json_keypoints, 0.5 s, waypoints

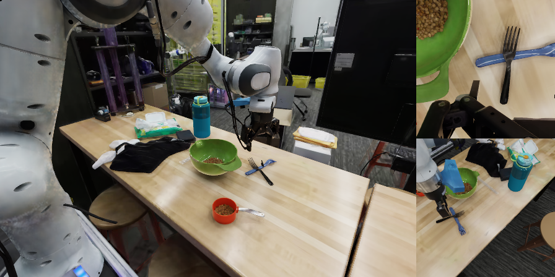R 606 -205 112, 3 0 -100, 88 -48 2, 88. Camera -27 -459 497, 70 54 -46, 60 -80 -2
{"arm": {"points": [603.2, -205.3, 231.7, 559.0, -179.5, 110.5, 653.6, -231.2, 113.0]}}

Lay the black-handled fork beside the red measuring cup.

{"arm": {"points": [620.6, -201.4, 218.0, 574.0, -173.8, 98.2, 665.7, -229.7, 97.8]}}
